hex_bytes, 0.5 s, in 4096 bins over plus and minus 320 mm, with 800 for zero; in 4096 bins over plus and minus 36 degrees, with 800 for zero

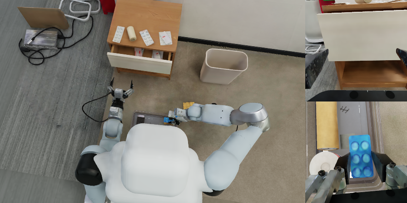R 127 1467 339, -44 90 6, 14 0 99, 35. L -157 1164 510, 12 8 99, 99 3 -12, 101. Camera 1549, 1 95 31, 100 -1 0

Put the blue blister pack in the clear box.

7E27FB8427FD7F87FC825800800800800800800000
